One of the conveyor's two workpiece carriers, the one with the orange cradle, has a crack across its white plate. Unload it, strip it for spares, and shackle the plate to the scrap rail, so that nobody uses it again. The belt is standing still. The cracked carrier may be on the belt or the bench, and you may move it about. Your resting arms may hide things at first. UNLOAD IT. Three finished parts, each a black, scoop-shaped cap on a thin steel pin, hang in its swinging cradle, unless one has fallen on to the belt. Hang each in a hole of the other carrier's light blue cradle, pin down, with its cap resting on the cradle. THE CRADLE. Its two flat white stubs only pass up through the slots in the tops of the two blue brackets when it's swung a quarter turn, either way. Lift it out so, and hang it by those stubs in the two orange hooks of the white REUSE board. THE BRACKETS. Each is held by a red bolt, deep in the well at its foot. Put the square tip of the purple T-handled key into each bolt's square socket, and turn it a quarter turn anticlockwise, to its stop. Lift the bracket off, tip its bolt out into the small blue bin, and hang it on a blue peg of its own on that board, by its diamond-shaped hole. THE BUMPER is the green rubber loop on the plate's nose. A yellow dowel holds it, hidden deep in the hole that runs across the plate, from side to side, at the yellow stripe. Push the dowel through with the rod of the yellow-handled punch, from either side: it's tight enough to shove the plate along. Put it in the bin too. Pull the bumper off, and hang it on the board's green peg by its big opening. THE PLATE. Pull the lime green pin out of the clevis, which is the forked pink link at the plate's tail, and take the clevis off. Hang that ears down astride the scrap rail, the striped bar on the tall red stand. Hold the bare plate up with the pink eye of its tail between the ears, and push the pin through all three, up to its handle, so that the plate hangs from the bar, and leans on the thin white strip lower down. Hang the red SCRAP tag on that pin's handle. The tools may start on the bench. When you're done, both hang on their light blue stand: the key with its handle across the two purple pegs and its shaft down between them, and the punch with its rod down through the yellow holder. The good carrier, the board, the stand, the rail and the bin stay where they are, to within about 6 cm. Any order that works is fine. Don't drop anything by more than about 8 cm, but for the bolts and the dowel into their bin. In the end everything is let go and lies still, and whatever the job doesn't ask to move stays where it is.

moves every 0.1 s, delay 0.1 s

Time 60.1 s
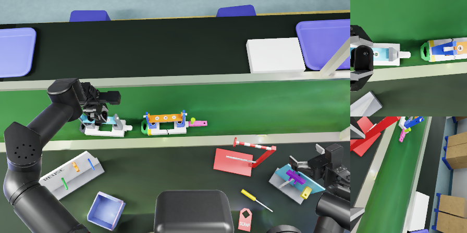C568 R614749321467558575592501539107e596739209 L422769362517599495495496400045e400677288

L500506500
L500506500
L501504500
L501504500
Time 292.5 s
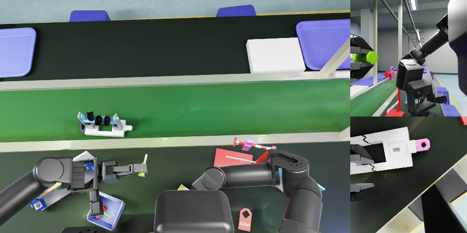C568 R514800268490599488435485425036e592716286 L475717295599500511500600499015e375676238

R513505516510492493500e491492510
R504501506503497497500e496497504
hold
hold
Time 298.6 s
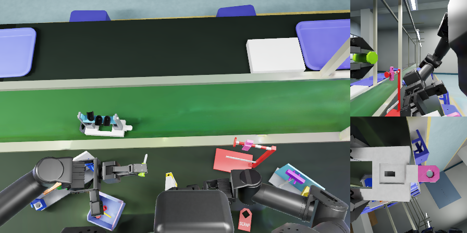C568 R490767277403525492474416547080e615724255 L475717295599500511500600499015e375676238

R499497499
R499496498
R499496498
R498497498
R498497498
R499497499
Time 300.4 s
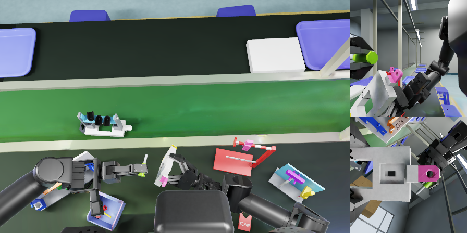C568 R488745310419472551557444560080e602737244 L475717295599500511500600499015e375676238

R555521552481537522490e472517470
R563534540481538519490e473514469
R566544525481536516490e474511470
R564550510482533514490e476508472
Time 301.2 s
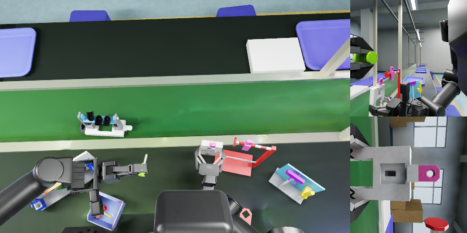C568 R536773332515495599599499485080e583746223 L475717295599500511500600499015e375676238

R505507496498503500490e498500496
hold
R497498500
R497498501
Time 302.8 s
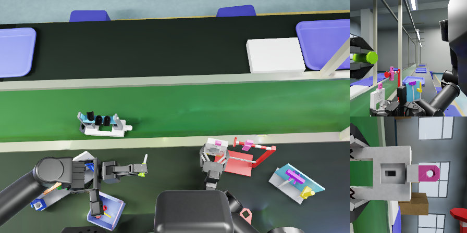C568 R544780336520498598598500480080e582747225 L475717295599500511500600499015e375676238

R534507492e524493496
R520504495
R516503495
R519502495
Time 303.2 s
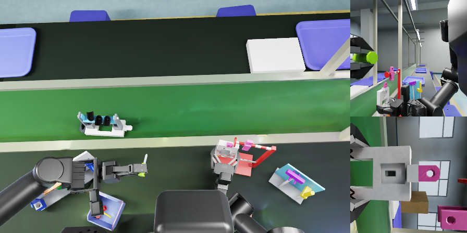C568 R553782334520498598598499480080e588745224 L475717295599500511500600499015e375676238

R523504494
R514502496
R511502497
R512502497
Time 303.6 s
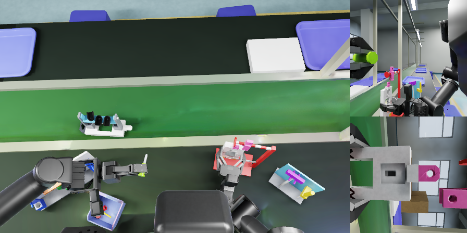C568 R559783332520498598598499480080e592744223 L475717295599500511500600499015e375676238

R513502497
R510502498
R509502498
R508502498
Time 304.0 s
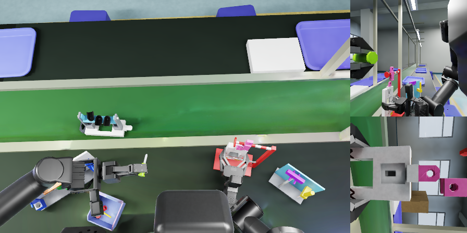C568 R562783331520498598598500480080e593743222 L475717295599500511500600499015e375676238

R508502498
R508502498
R508502498
R506502499
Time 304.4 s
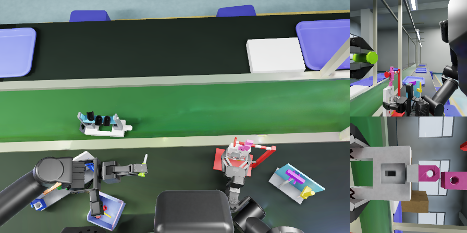C568 R564783331520498598598500480080e594742222 L475717295599500511500600499015e375676238

R504502499
R504501499
R503501499
R503501500
R503500500
R502500500
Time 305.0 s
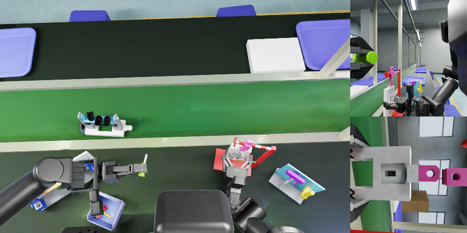C568 R565784331520498598598499480080e595742222 L475717295599500511500600499015e375676238

hold
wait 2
R501498499
R502496498
R502498499
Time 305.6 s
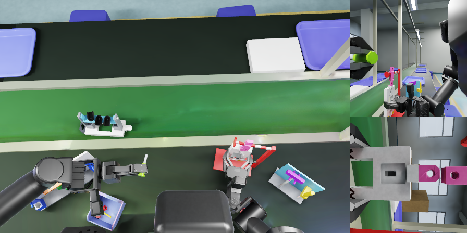C568 R566783330520498598598500480080e595742221 L475717295599500511500600499015e375676238

hold
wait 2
R501500500
R502500501
R501499500
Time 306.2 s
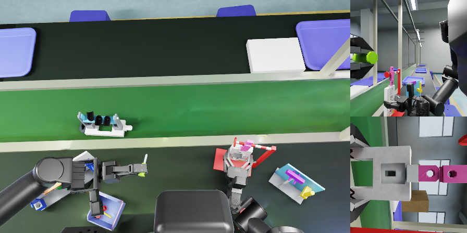C568 R566783330520498598598500480080e596742221 L475717295599500511500600499015e375676238

R500498500
R500497500
R500497500
R500496500
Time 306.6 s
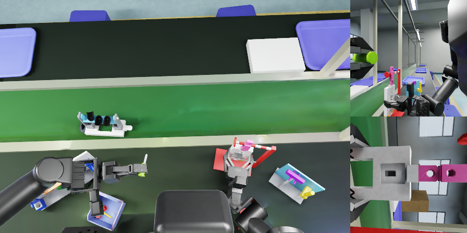C568 R566782330520498598598499480080e596741221 L475717295599500511500600499015e375676238

R500496500
R500497500
hold
hold
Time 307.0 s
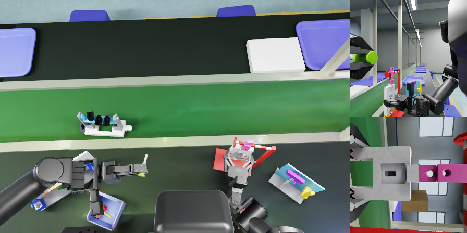C568 R566781330520498598598499480080e597741221 L475717295599500511500600499015e375676238

hold
R500495500
R500491500
R500488500
R500489500
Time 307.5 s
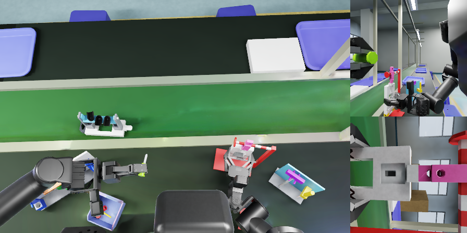C568 R566779330520498598598499480080e598740220 L475717295599500511500600499015e375676238

R500493500
R500498500
hold
hold
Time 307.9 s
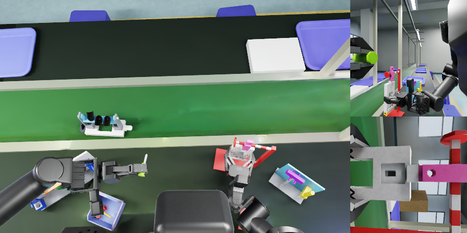C568 R566777330520498598598500480080e600739220 L475717295599500511500600499015e375676238

L502502501e500503502
L508508506e501511509
L518516513501499499490e504522518
L529522518e507532527
L539528519500500498490e512540533
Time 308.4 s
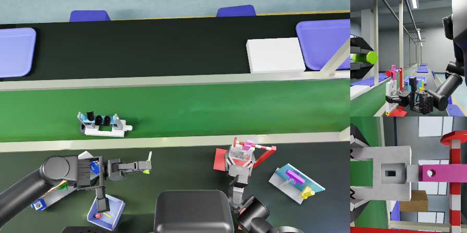C568 R566777330520498598598500480080e600739220 L480721299599500512500600501015e376682243

L549532519e519546537
L559535516e526549539
L567533512e534549539
L573531506e541548538
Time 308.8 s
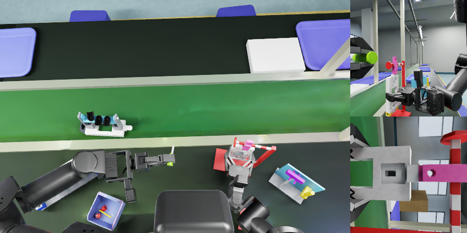C568 R566777330520498598598499480080e600739220 L500735308599499513501600501015e384700258

L577528500e546544535
L578523494e550540531
L574517489499503500490e550534526
L567512487e547527521
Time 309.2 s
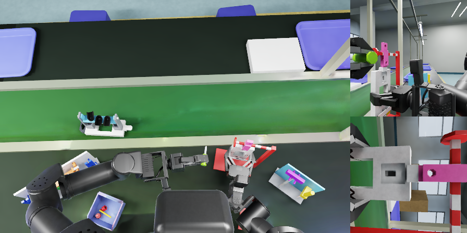C568 R566777330520498598598499480080e600739220 L530746309599499513501600501015e402717271

L556508487500502500490e541520515
L542505487e531514510
L525502492e519508505
L510501496e507503502
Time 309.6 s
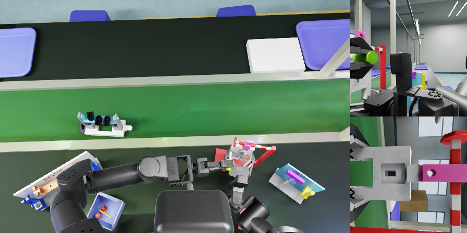C568 R566777330520498598598499480080e600739220 L551749305599499510501600501015e416724277

L502501499
hold
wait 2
L511501501e510503503
L533501503e529508509
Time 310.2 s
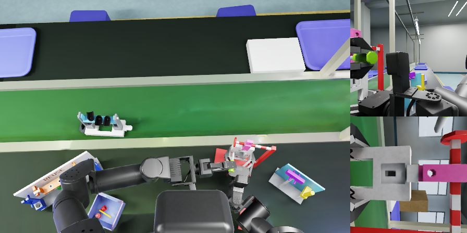C568 R566777330520498598598499480080e600739220 L553749305599500510500600501015e419725278

L539498502e535508510
L523497499e520504505
L506499500
hold
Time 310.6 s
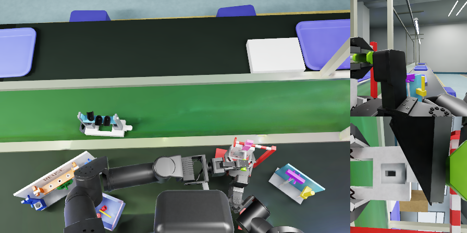C568 R566777330520498598598499480080e600739220 L563749306600499510500600501015e428727281

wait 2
L500500502500501500490
L500501504
L501500505500502500490
L501499502
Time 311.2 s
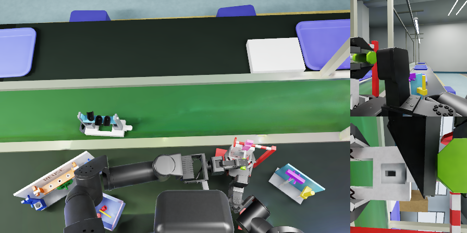C568 R566777330520498598598499480080e600739220 L563750307600500509500600500015e428727281

L501498501
L500499500
hold
L501499500
L501498500
L501499501
L501499503
L502499505
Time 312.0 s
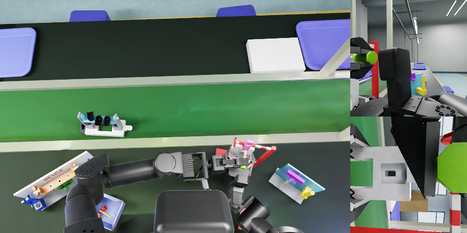C568 R566777330520498598598499480080e600739220 L564749307600500508500600500015e429726282

L502499506
L501499506
L501499505
L501499505
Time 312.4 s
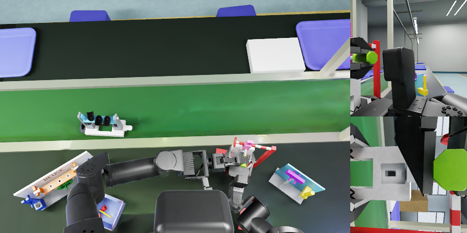C568 R566777330520498598598499480080e600739220 L564749309600500508500600500015e430726283

L502499505
L502499506
L502499506
L501499505
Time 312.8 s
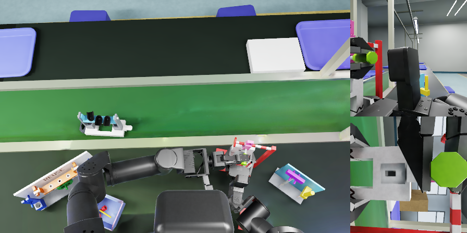C568 R567777330520498598598499480080e600739220 L565749311600500508500600500015e431725284

L501499505
L501499505
L501499506
L502499506
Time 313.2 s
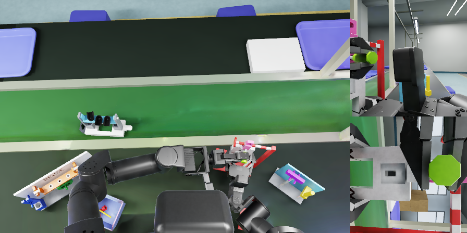C568 R567777330520498598598499480080e600739220 L565749313600500508500600500015e432725285

L502500506
L501499505
L501499505
L501499505
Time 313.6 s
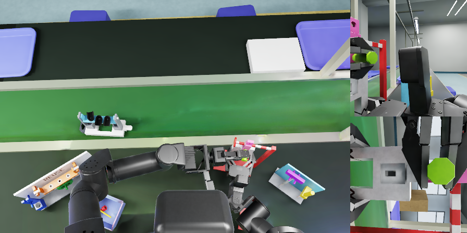C568 R567777330520498598598499480080e600739220 L565749315600500508500600500015e433724285

L501499505
L501500504
L501500503
L500500500
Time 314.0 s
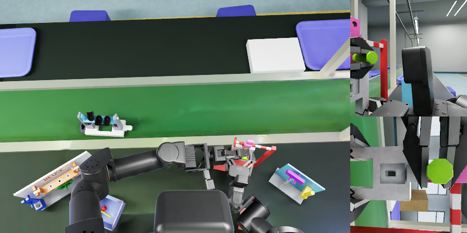C568 R567777330520498598598500480080e600739220 L566749316600500507500600500015e434724286

hold
hold
hold
L500500502
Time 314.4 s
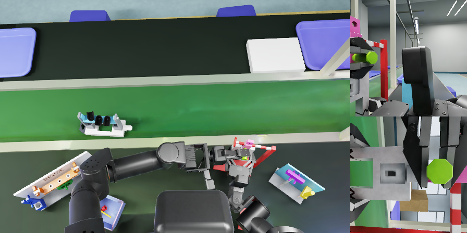C568 R567777330520498598598500480080e600739220 L566749316600500507500600500015e434724286

L500500503
L500500503
L500500503
L500500503
L500500503
L500500503
L500500503
L500500503
L500500503
R500500500499500501521 L500500503
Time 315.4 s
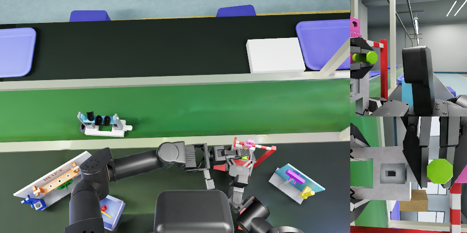C568 R567777330520498598598499480080e600739220 L566749316600500507500600500015e434724286

R500500500499500501521 L500500503
R500501500500500500518 L500500502
R503504499499501500506
R502503500
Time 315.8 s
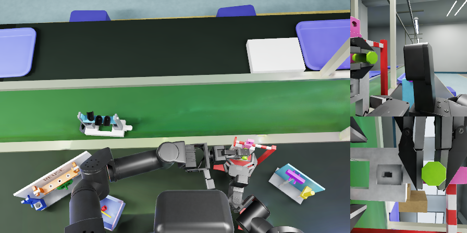C568 R566776331520498598598500480101e600739220 L566749316600500507500600500015e434724286

R501502500
hold
hold
hold
L500500501500500500520
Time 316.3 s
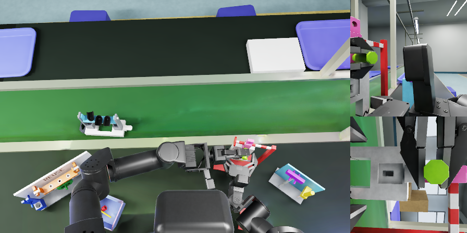C568 R566776331520498598598500480101e600739220 L566749316600500507500600500015e434724286

L500500501500500500520
L500500500500501500516
L500499499500501500505
hold
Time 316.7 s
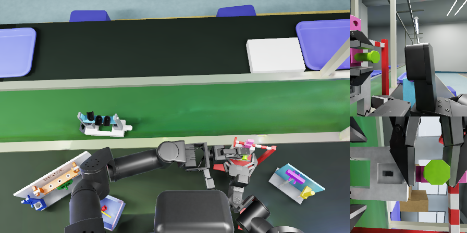C568 R566776331520498598598500480101e600739219 L566750317600500507500600500032e433724286

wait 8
R497500486 L485500499
R494500471 L470500498
R494502474 L473502500
R495504473497499500470 L474500499
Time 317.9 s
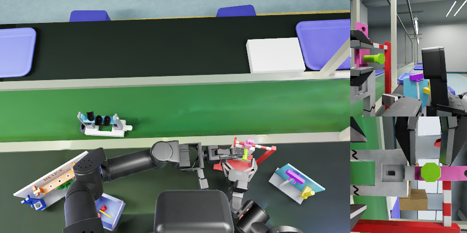C568 R565776324521498598598501479101e601738216 L559749316600500507500600501033e428723285

R495503468497500500470 L469497496
R494504467496499501478 L468499499
R497506467493499502495 L473489499
R501507465490499502500 L475478499
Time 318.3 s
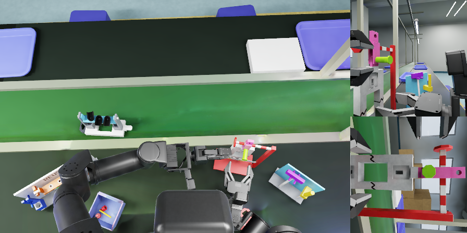C568 R564777313521503598598501479071e603735209 L547747315600500507500600500033e418720282

R501508463488499502500 L475472500
R500505475492499501500 L483482501
R499505475492499502500 L485484500
R501507468490500503500 L482481499
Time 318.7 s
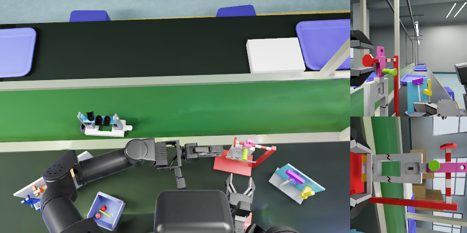C568 R565780300521518596598500479071e609727203 L539738315600500507500600500033e408714280

R500508462488500502500 L479476501
R500505475492499501500 L487485501
R500504476493499502500 L495495500
R501506469490500502500
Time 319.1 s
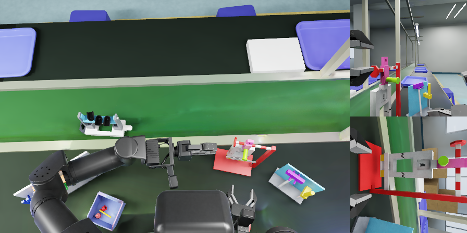C568 R565782289520530593598500479071e613722199 L533731316600500507500600501033e404711279

R500508462488499503500 L500501498
R499505475493499502500 L500502499
R501505476492499502500
R501506469488500503500
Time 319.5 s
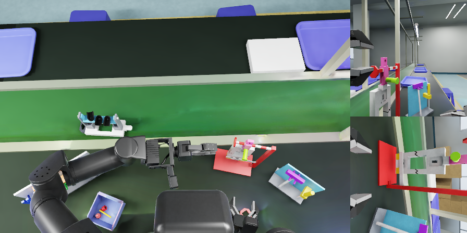C568 R566785278519542589598500479071e617716197 L533731315600500507500600501033e404711279

R501506468488499502500
R500508469486499503500
R502510468483500504500
R502509472482499504500
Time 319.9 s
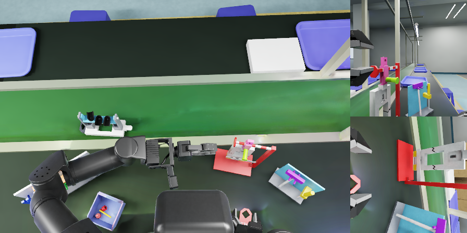C568 R567788266517560578598500478071e622709197 L533732315600500507500600500033e404711279

R502509476482499504500
R502508483483499504500
R502508488483499504500
R502508495484499504500
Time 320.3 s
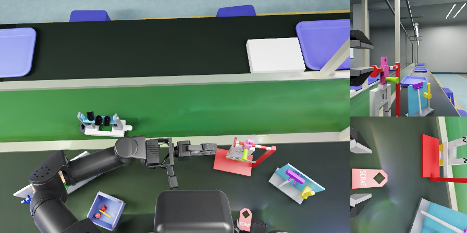C568 R569794254513582555598499478071e629702204 L533732315600500507500600501033e404711279

R502507499485499504500
R502502503492499502500
R502501504494499502500
R501505499490500503500
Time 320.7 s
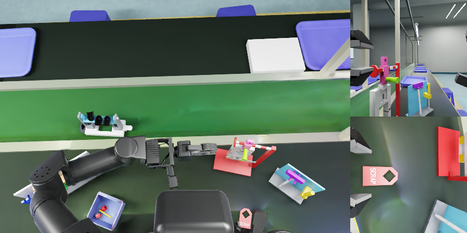C568 R569796253510591541598500478071e632699210 L533732316600500507500600501033e404711279

R502504503492499502500
R501501504496499501500
R501501503496499501500
R501503501493500502500
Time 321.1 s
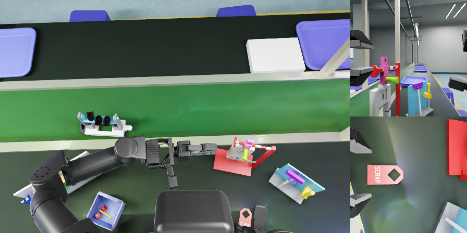C568 R570799252507596529598499478071e634698215 L533732315600500507500600501033e404711279

R502503503493500502500
R501503503494499502500
R501501503497499501500
R501499504
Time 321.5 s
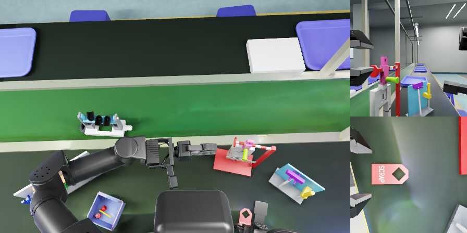C568 R570800252505598520598500478071e635697218 L533732315600500507500600501033e404711279

R500500502
hold
hold
hold
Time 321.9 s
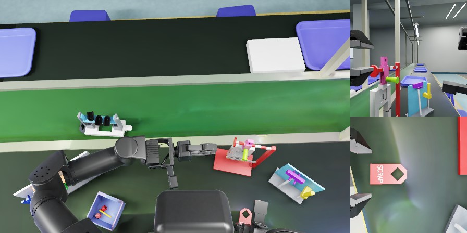C568 R570800252505598520598500479071e635698218 L533732315600500507500600501033e404711279

R501514505
R502528509
R503530509
R502527507
R501517504
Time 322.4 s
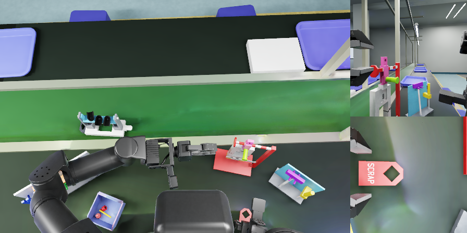C568 R571810255505598520598499479071e632704215 L533732315600500507500600500033e404711279

R500509502
R499503501
hold
R499501499500500500460
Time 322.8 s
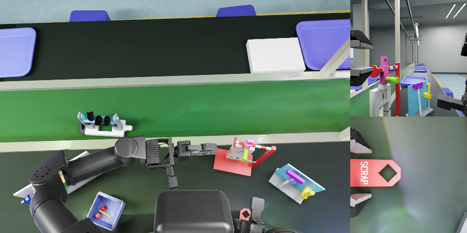C568 R572813256505598520598499479071e630707214 L533732315600500507500600500033e404711279

R499501499500500500460
R499500499500500500460
R500500500500500500460
R500500500500500500460
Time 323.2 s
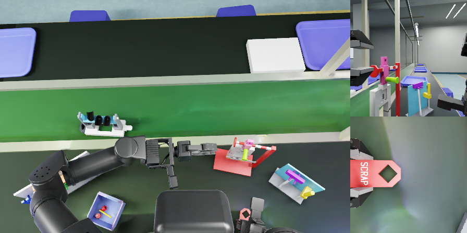C568 R571813256505598520598500479050e630707214 L533732315600500507500600500033e404711279

R500500500500500500460
R500490500
R500479500
R500474500
